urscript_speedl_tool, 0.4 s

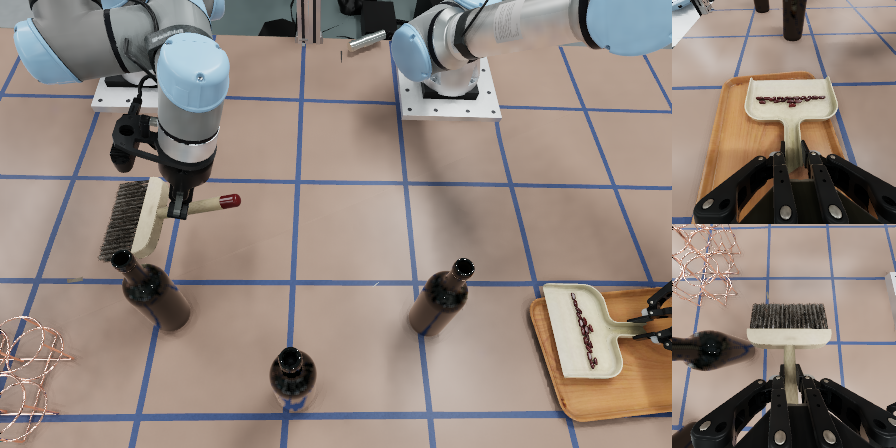R -237 637 387, -31 95 -2, -1 2 100, 20. L 589 766 225, -57 82 0, 0 0 100, 27. Camera 801, 4 87 49, 100 -4 0

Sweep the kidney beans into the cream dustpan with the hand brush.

speedl(in_tool([0.045, -0.013, 0.034, -0.01, 0.08, 0.00]), a=5) # right
rq_move(255) # right
speedl(in_tool([-0.002, -0.002, 0.003, 0.00, -0.01, 0.00]), a=5) # left
rq_move(255) # left
